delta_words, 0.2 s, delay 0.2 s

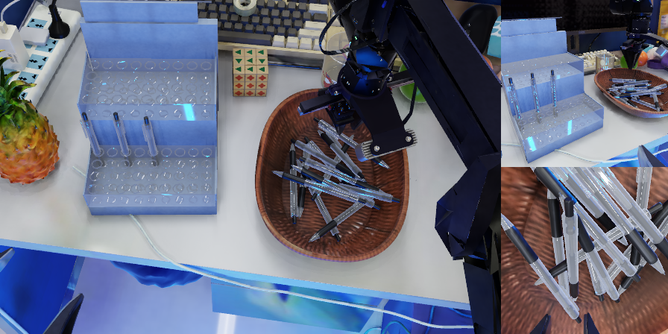R 163 624 488, -2 100 5, -93 0 -37, 20. L -195 539 211, 52 2 85, 85 1 -52, 88. Camera 724, 3 83 55, 100 -4 0

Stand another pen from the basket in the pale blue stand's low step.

R right 2 down 6 tipaway 0 open 1 L right 0
